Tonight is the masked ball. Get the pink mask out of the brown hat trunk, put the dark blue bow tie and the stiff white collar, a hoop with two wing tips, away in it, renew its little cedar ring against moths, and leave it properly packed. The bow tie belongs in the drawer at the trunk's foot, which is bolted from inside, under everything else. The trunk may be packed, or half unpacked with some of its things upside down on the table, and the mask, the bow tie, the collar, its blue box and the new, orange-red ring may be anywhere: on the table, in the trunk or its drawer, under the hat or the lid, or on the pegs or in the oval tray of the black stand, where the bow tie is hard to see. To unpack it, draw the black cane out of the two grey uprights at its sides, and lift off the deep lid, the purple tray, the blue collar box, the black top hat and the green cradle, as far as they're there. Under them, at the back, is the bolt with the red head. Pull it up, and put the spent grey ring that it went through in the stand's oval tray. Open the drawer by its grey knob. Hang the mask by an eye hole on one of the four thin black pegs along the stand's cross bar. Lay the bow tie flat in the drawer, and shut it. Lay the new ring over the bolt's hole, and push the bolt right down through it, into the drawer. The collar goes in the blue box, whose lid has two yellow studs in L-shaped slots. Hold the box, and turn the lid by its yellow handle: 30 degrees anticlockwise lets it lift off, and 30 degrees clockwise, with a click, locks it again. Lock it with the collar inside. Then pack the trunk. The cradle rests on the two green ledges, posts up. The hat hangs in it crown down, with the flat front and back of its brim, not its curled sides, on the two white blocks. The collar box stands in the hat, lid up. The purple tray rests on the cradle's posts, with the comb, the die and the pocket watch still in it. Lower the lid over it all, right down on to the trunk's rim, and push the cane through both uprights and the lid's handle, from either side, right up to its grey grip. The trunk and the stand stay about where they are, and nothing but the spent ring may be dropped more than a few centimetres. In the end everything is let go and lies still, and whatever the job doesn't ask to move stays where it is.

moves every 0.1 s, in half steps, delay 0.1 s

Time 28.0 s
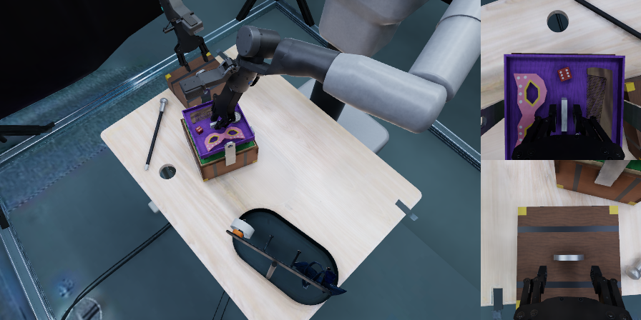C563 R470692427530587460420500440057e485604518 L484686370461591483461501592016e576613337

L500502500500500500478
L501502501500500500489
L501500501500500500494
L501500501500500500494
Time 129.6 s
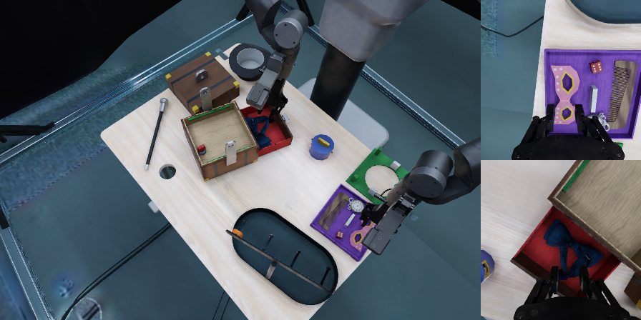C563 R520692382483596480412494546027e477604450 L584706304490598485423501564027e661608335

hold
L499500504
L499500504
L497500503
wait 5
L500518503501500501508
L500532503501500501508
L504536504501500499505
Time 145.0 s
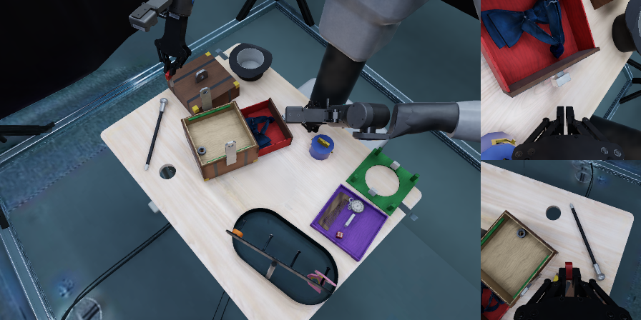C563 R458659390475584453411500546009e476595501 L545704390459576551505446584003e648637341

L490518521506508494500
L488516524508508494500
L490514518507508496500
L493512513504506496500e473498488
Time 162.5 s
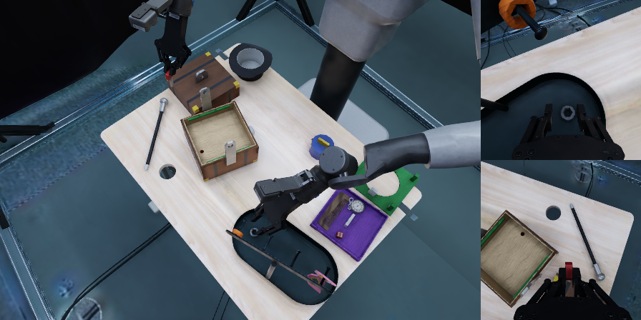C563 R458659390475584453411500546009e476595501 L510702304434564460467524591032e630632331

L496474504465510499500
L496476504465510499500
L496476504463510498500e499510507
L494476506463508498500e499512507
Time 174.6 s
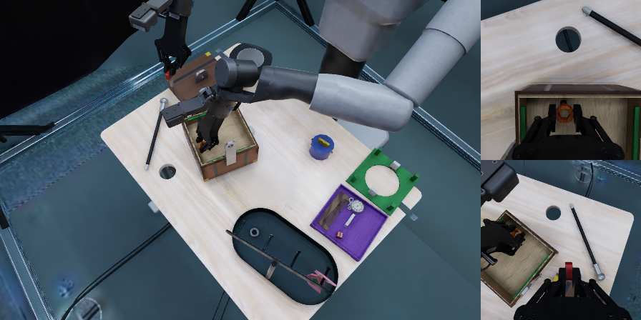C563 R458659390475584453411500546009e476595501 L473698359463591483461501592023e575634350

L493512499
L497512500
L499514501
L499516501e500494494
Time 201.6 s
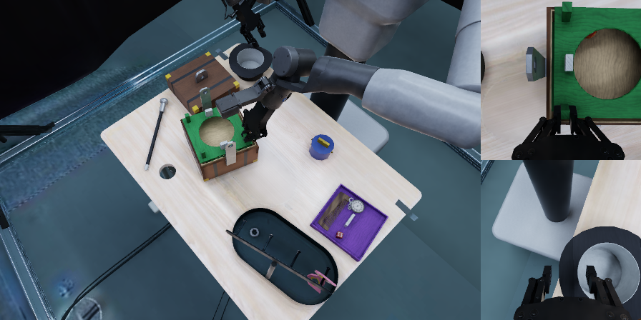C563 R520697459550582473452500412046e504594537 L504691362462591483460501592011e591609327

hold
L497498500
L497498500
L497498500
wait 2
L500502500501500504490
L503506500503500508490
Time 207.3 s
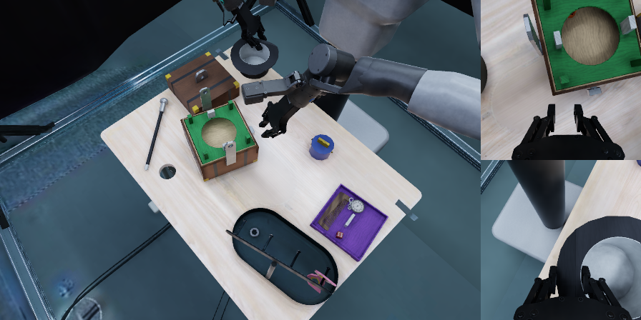C563 R520684440553582479461502408031e491596526 L518685364453588496487498599025e611603321

R497470458 L533512504500512503500
R495474456499508501490 L533512504501514501500
R497470443500516500490 L535510507501520504500
R495464431497516503490 L548514502500520503500e565506502
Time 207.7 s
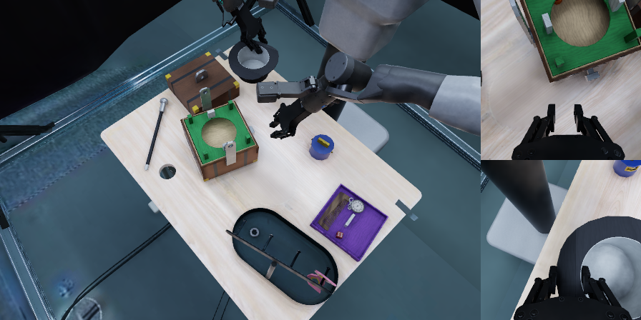C563 R520678430552582475454502411031e487596521 L524687365450586502499497600025e620603320

R497476455497510503490 L534510502501512501500e544508504
R495478453499512501490e487510479 L531510505503512503500
R495476439500518500490e481510470 L534510505500520506500
R495472428497520500490 L548516505501522504500
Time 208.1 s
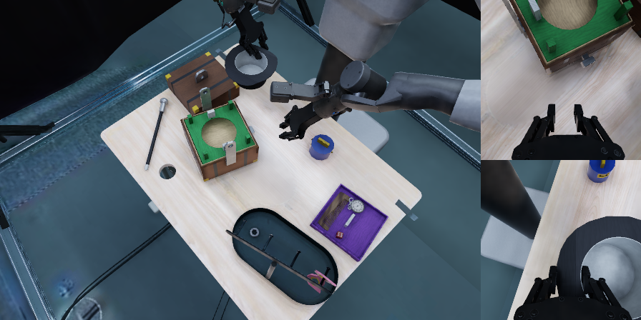C563 R519673417548582468443501418031e482596515 L532689366447584510515497599025e631603321

R495484453499512501490 L534512502501512501500
R492486453499512501490 L531510503501510501500
R489482436500518500490 L535508507501518504500
R489478425499522501490 L544514504501522504500
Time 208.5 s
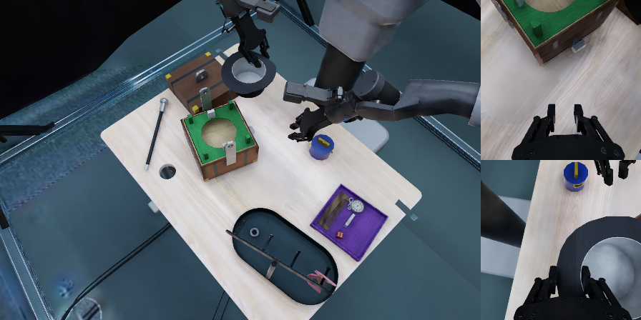C563 R518670408544582464435502424031e479597508 L538691367447583516525497597025e638602323

R492484451499514501490 L528508500500512503500
R491488452499512501490 L530508501500512503500
R485490438500518500490 L537508505501520507500
R485486427497520500490 L545514505503520506500
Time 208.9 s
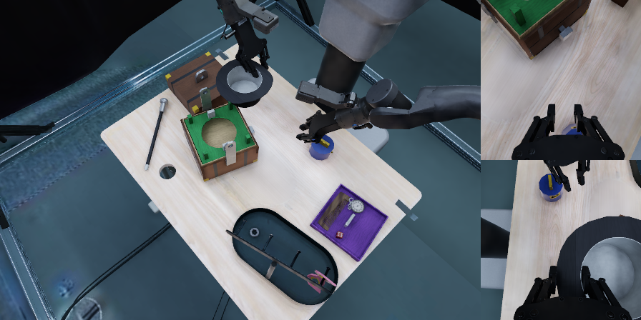C563 R516668396539582459426501433031e476598500 L544692368446581524538498593025e645600325

R490490453497512500490e493518470 L530510498501510501500
R484496453500512500490e493522470 L530510498501512501500
R474502441500520500490 L537510502500520506500
R470500428497524500490 L544516501500520506500
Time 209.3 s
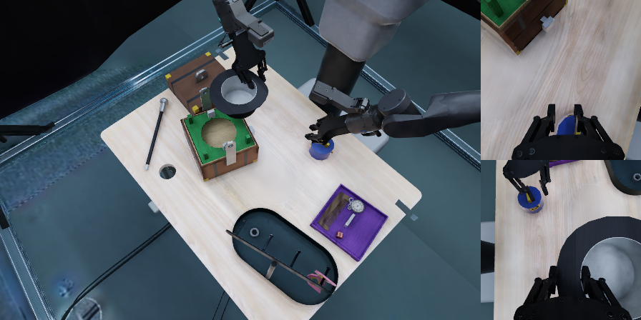C563 R512667383532582453417501444031e474602492 L552694369447579532551499586025e652599328

R460512444499524499490 L548516502501522504500
R454520458500522500490 L548516502501522504500
R454522469500520500490 L541514501501518504500
R474510480499512499490 L525510500501510501500
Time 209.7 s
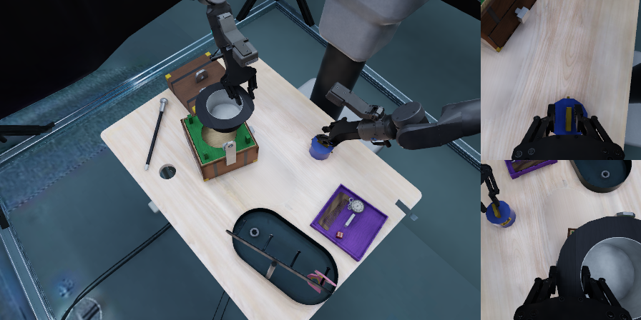C563 R504671375526582449410501456031e473605487 L560697370450577540563501578025e657598330

R484516490500506500490 L513504498
R489522494500504500490 L504502499
R490526496
R493516499
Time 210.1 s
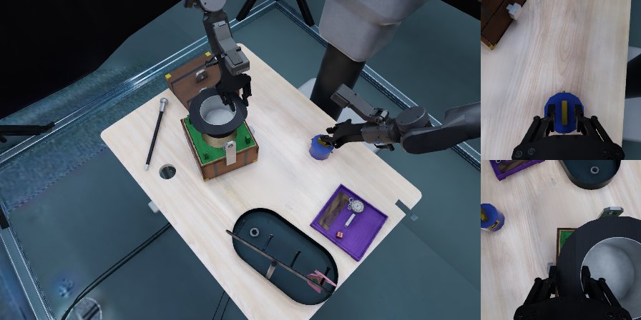C563 R502675374524582449409501459031e473607486 L561697369450577540563500577025e658598331

R499512499
R499512499
R500514500
R499512499
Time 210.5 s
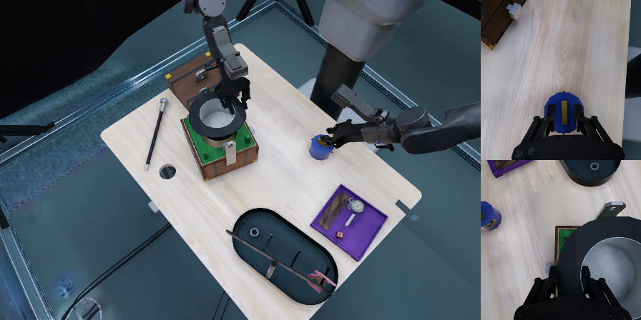C563 R502677374524582449409501459031e474608486 L561697369450577540564500577025e658598331

R499512499
R499512499e503514503
R499510499e503514503
hold
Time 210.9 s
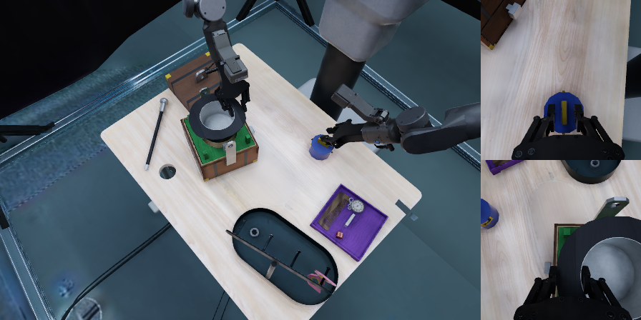C563 R502680374524582449409501459031e474609486 L561697369451577540564500577025e657598331

hold
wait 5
R501504501 L500520503
R501510501500498500490 L500542503
R500520503 L501544504
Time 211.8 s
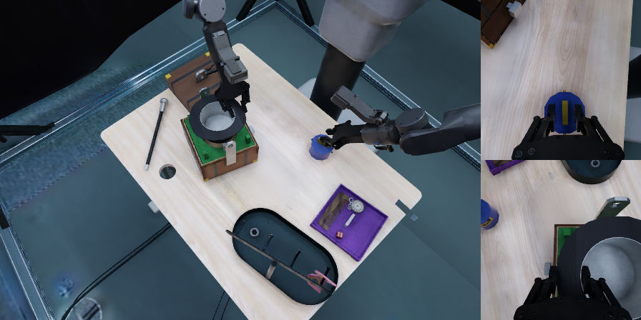C563 R502680374524582448409501458031e474610486 L561701369450577540563501577025e656599330

R500526503 L503534503
R501530504 L501528501
R501530501 L501526501
R500528503 L500516503
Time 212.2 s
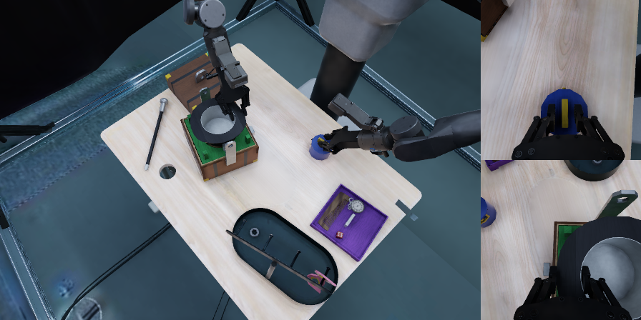C563 R502686374525582448409501458031e474612485 L561707370450577540563500577025e652601328

R500524503 L499506501
R500520503
R501512501
R500510500
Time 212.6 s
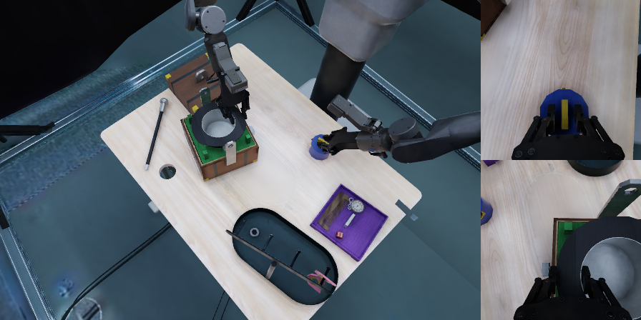C563 R502689374525582449409501458031e475613485 L561708370450577541564500577025e651601327

R500512500
R500516503
R500516503
R499512501
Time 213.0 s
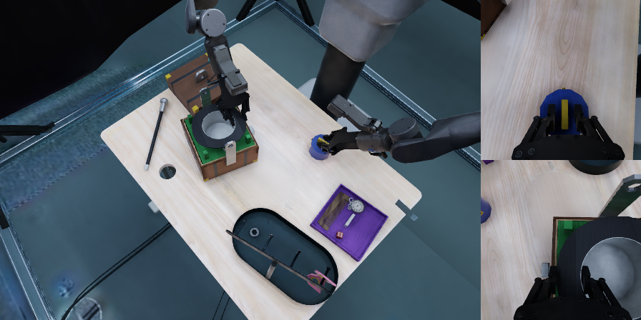C563 R502691374525582448409501458031e475614484 L561708370450577541564500577025e651601327

R499506501501500499515 L500502500499500501474
R501504501500500500515 L500502500499500501474
R501502501500500500513 L500500500500500500486
L500500500500500500493
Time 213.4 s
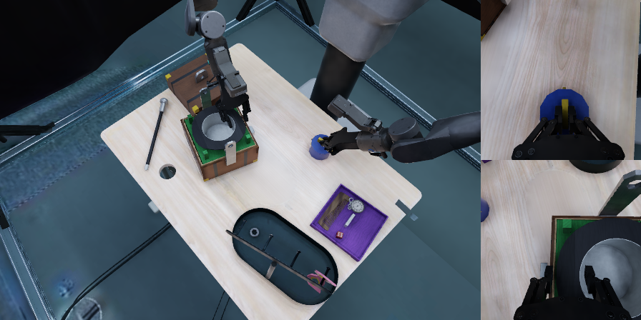C563 R502692374525582448409501458044e475614484 L561708370450577540564501577007e651601327

L500500500500500500493
L500500500500498500493
hold
hold
hold
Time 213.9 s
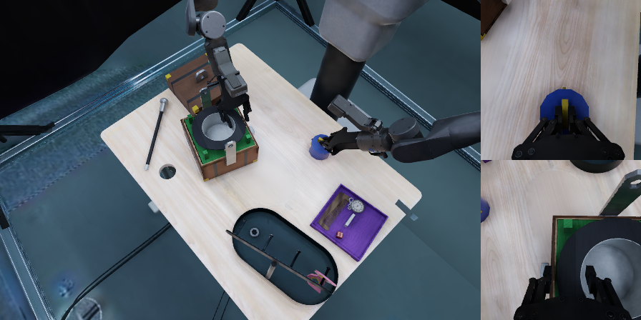C563 R502692374525582449409501458044e475614484 L561708370450577540563501577008e652601328

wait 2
R500482500 L500482500
R500464500 L500462500
R496442501500498503500 L467438496
R496434504 L438428492500498503493
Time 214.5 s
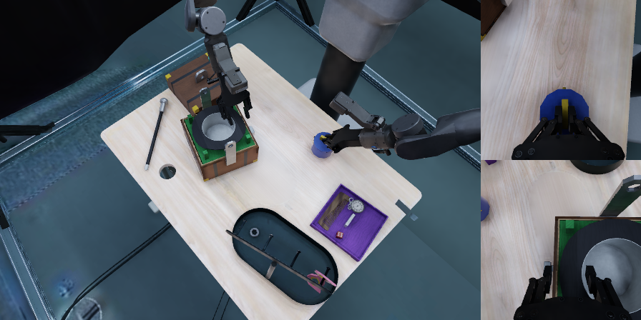C563 R502686376525583450409502458044e475612486 L561702370451577540562499578008e653600328

R496446521499496510514 L425432491499498504493
R495466540499494516514 L429444492
R496476550500494517509 L432450495497500503493
R498480551502492516506 L433448496497498503493
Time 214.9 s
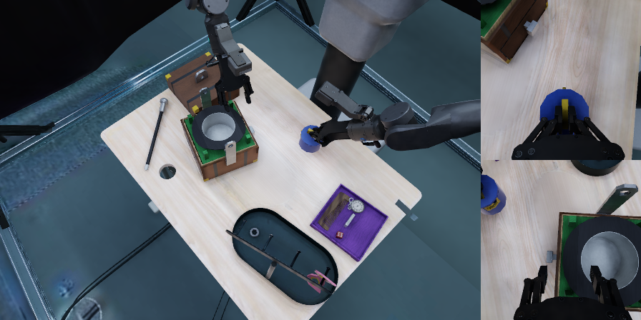C563 R501678384519585451412493454058e475606494 L546690368450577538560500580008e648599326

R498482554500490514500 L436446499e472506489
R496484555497490514500e515488556 L438444501499498504493e472506489
R492488554496490510500e520490562 L438448506500494503493
R492490554494490506500 L435448506500492503493
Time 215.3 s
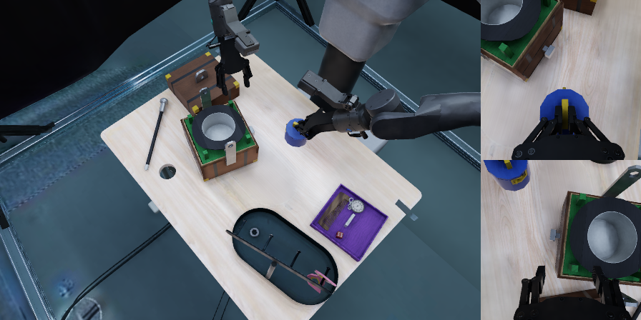C563 R500675395516586451416485448062e478603505 L535681368448577536557500582008e641599323

R486492554496490507500 L435448509500492503493
R476498550499496501500 L432454509497486503493
R468502544499500496500 L429458512497482503493
R461506543500502494500 L431460516500484503493
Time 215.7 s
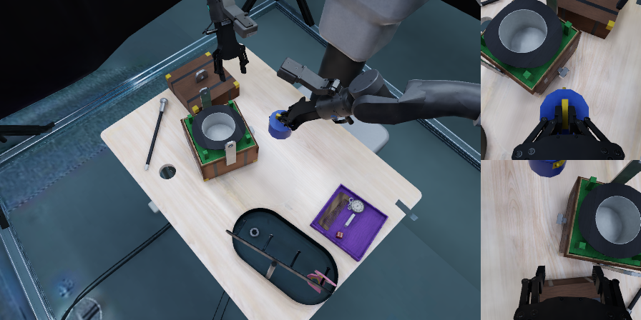C563 R496675404518585450418484445062e482600514 L523674370444577530548500588008e632599321

R455510540503504494500 L429468515500484503493
R452514534506504494500 L425474511497480503493e433528496
R451518533506504494500 L425476514499480501493e431532502
R452522534506502494500 L424482515501480501493
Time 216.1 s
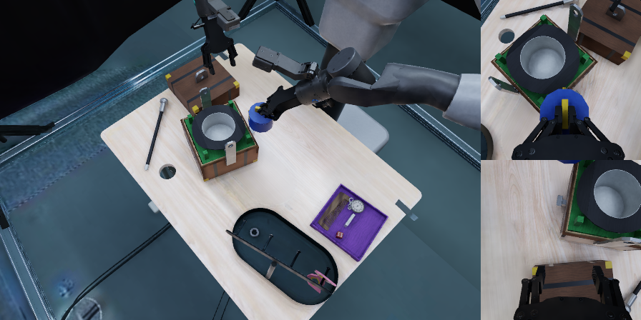C563 R488677411521585452417490446062e485599519 L510669372440577521534501594008e619603321

R451526536506502494500 L421490506500480503493
R456528533506502494500 L428494505500482503493
R457532536506498497500 L429502501500484503493
R458534534506494497500 L433506496500486503493
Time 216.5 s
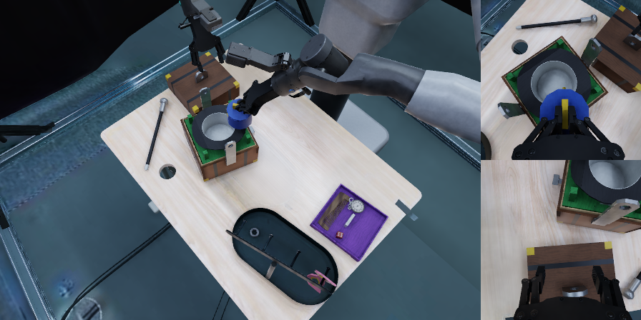C563 R480682418525586455417495445062e486599519 L496669372438577512521502598008e606607322

R462532530504496496500 L442508496501488501493
R478520517 L465502499501492501493e472520512
R482518516503498500500 L477504500e486520509
R485518516 L483510500
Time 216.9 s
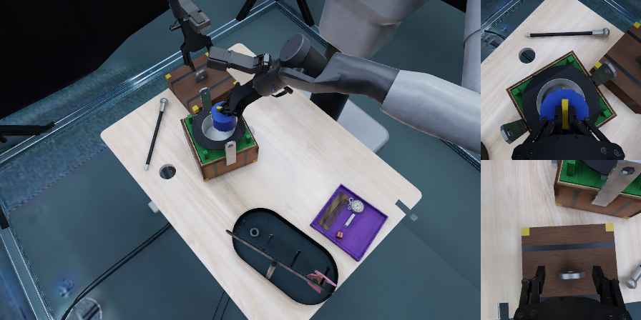C563 R475687423527586458418498442062e485600518 L488671371437577509515501599008e599610325

R482518516501496499500 L486510500501498501493
R486514514 L487506499
R487512510e500512497 L489506500
R492510509503498500500e501512499 L490504502499498501493
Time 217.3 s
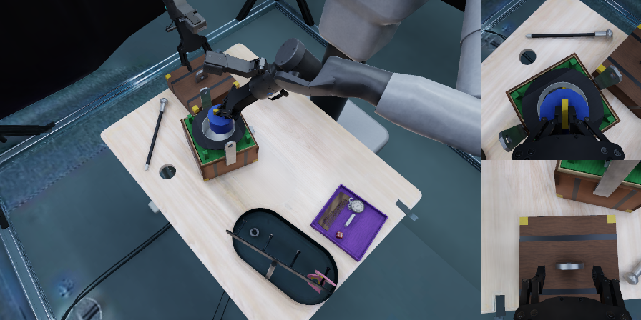C563 R472690425529586459419499441062e485600518 L486673371437577508514501599008e598612325

R492508506 L492504503
R490508504 L492504503
R490508507500498500500 L492504500
R492506506 L493502501
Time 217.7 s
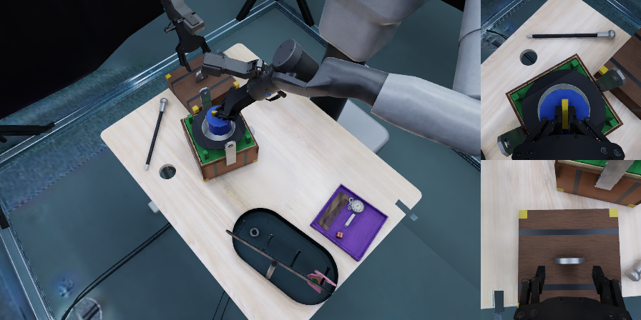C563 R470691427530587460420499440062e485601518 L485674370436577507513502599008e597613326

R494504503 L494500503
L494498503
L496496501
L496496501
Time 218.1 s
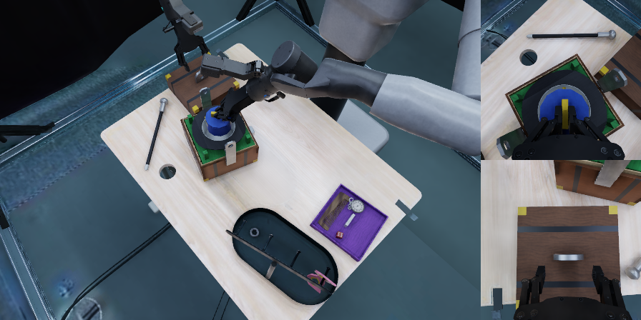C563 R470692427530587460420499440062e485602517 L485675371436577507513502599008e596613326

L496496501
L496496501
L496496501
L496496501
L496496501
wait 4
L500504500500498500493
L500510500
L501522501
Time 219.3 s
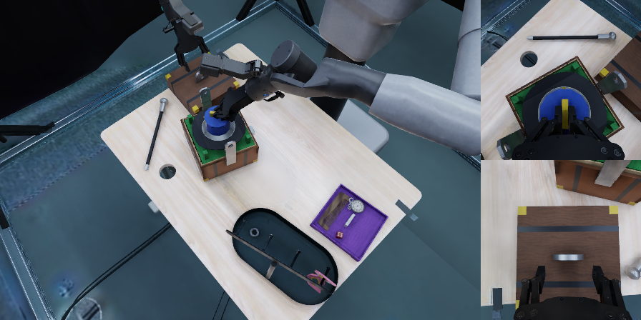C563 R470692427530587460420499440062e485602517 L484675371436576507513502599008e596613326

L501530501
L506536503
L506536503
L504536501
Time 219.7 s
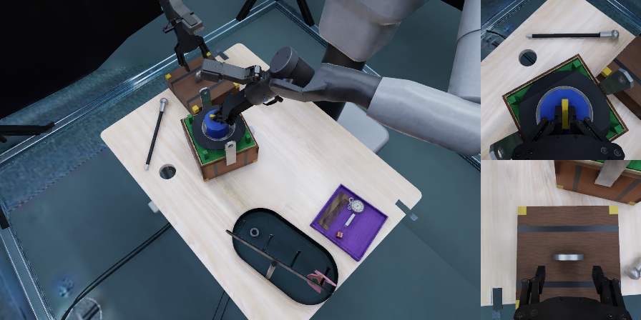C563 R470692427530587460420499440062e485602517 L484681371436576507513502599008e596615327

L504536501
L504524501
L504522501
L503522503
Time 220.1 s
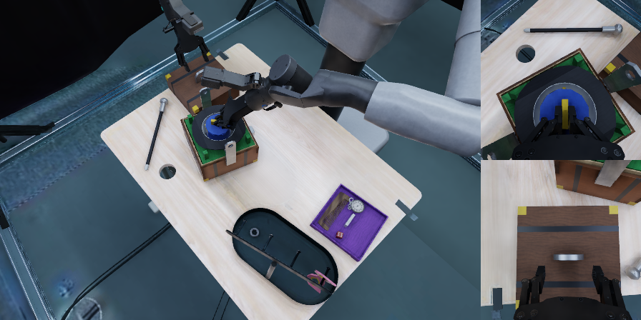C563 R470692427530587460420499440062e485602517 L484684371436576507513502599008e596617328

L504526501e503520506
L504518501e504516504
L504514501
L501514501
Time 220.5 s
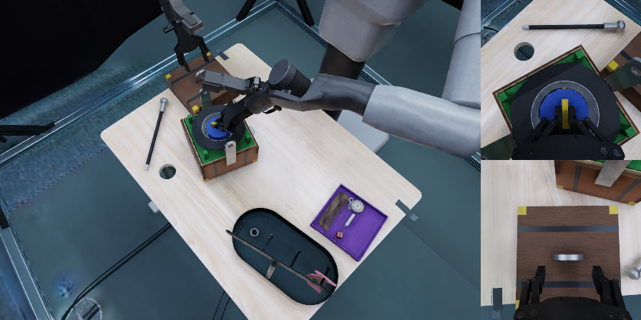C563 R470692427530587460420499440062e485602517 L484688371436576507513502599008e596619328

L501518501
L503520503
L504514501
L504508501501500499515
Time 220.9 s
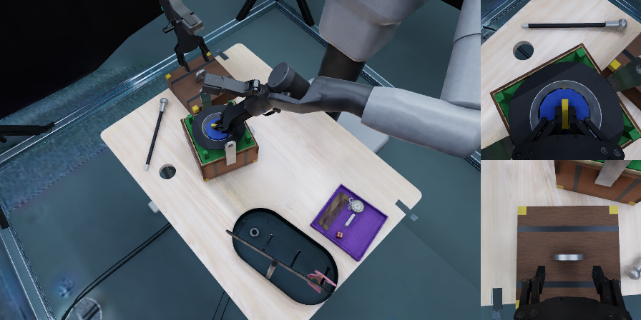C563 R470692427530587460420499440062e485602517 L484690371436576507513502599008e596620329

L504506501501500499515
L503506500500498500512
L503506500
L504504501
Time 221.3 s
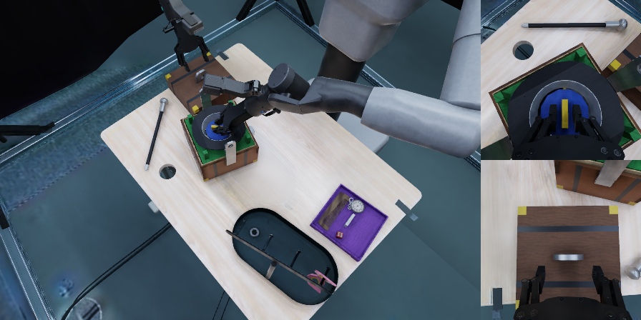C563 R470692427530587460420499440062e485602517 L484690371435576506512502599021e596621329

L504504501
L504504501
L504504501
L504504501
L504504501
L503502500
hold
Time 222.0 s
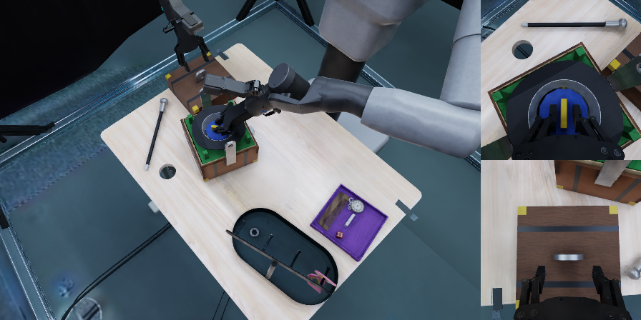C563 R470692427530587460420499440062e485602517 L485690371436577507512501599021e597620328

hold
L503474500
L501446499
L521436493503494500500
L547450487506488497500
L548468488506490497500
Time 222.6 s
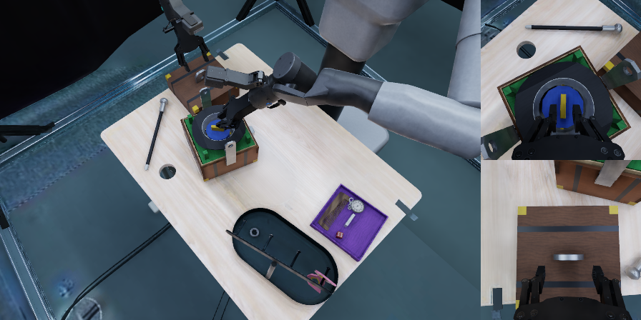C563 R470692427530587460420499440062e485602517 L490681370437577505507499600021e601618327

L549482484506490500500e554510491
L559492477507486499500e566512492
L569496472508482497500
L544494484506490500500
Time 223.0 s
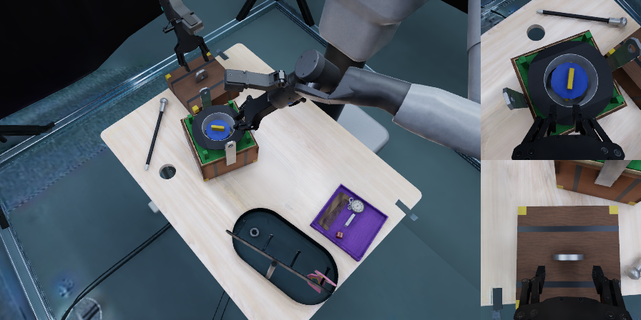C563 R470692427530587460420499440062e485602517 L501678365437578503497494600021e612618325

L542500477506490500500
L552504467507486501500
L562506457508484500500
L539504474506492500500
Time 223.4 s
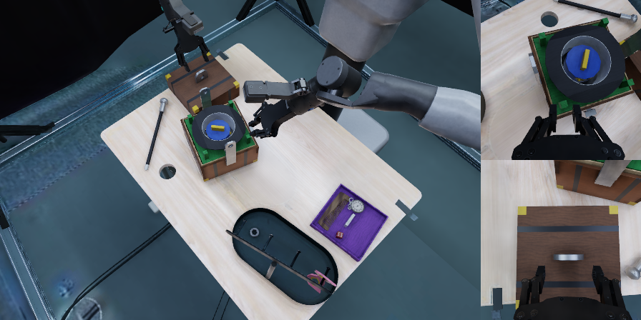C563 R470692427530587460420499440062e485602517 L511679360437578501489489599021e623617324

L535508470504490499500
L543512461506488500500
L553516449506484500500e572494512
L536512466503490500500e548500511
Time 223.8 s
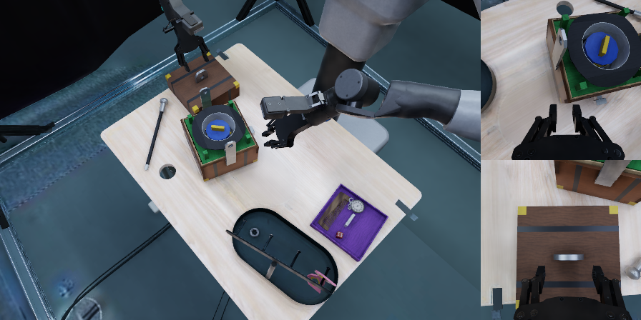C563 R470692427530587460420499440062e485602517 L520681351437578498480486597021e635614325

L535514470504490499500
L542516460507486499500
L552522447506482497500
L535516467503488497500
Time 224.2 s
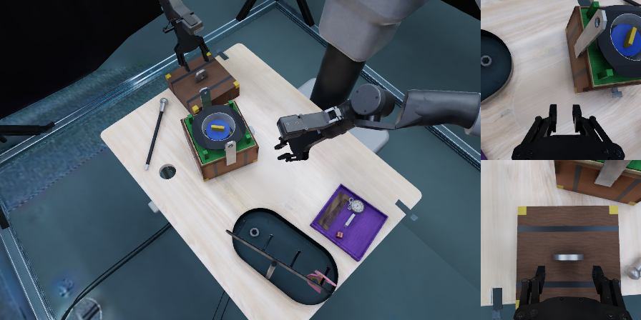C563 R470692427530587460420499440062e485602517 L528685343438579495471483594021e644612327

L536516471501488496500
L545520463501484496500
L556528451500480494500
L538520473501486496500
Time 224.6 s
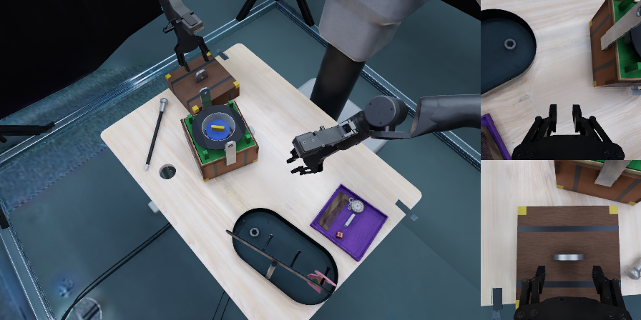C563 R470692427530587460420499440062e485602517 L536688336441580490461483591021e649609328

L541520476500486494500
L551524468497482494500
L562530460497478492500
L541522478499486493500
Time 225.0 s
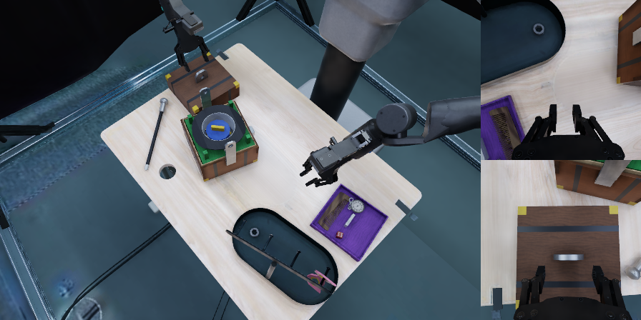C563 R470692427530587460420499440062e485602517 L546693329447582481449487585021e655607330

L539520477496488496500
L549524473494484497500
L563532464493478496500
L542522480496486496500
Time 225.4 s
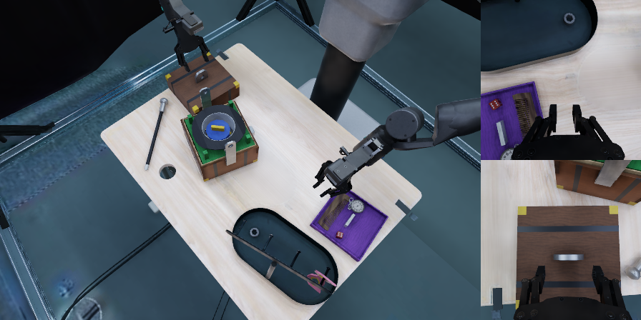C563 R470692427530587460420499440062e485602517 L554696323450582472440491579021e658605332

L542522480494488497500
L551524471490484499500
L562530468490482496500
L544522478494488497500
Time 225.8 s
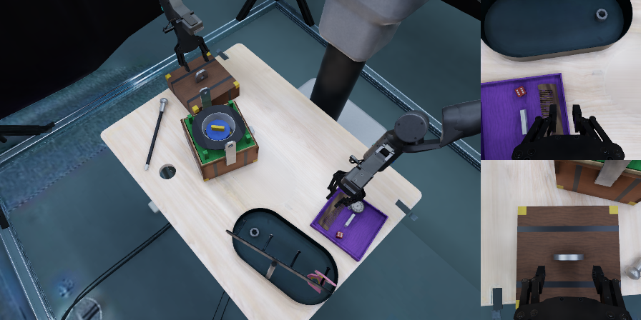C563 R470692427530587460420499440062e485602517 L563701318455581462432496573021e660604333

L535518481496490499500
L532518481494492500500
L532518481494492500500
L528516486494492500500
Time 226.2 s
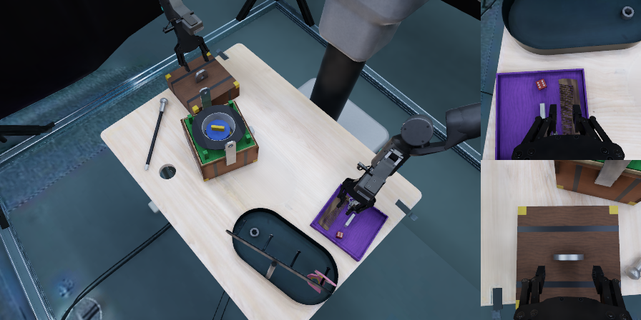C563 R470692427530587460420499440062e485602517 L569703314457579456427498569021e661603334

L523512488496494499500
L518510490
L515508490497496500500
L515508490
